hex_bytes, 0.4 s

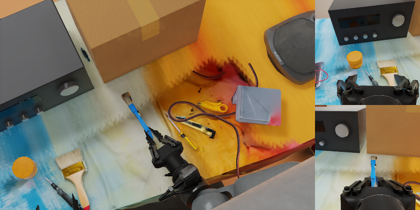R -26 1070 243, -52 46 72, 81 -1 58, 14. L -258 1021 49, -26 61 75, 95 2 31, 89. Camera 1120, 0 96 29, 100 0 0

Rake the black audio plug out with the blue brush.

8F76C39467A970F833FFF800800800800800800000
